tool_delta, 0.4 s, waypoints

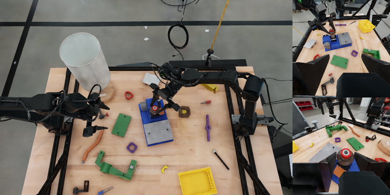R 33 918 345, -63 52 -58, -68 0 73, 45. L -182 836 269, 76 65 -1, -3 2 -100, 80. Camera 1049, -1 92 40, 100 1 0

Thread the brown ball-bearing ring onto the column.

R492500505501501501455 L500499500500500500500
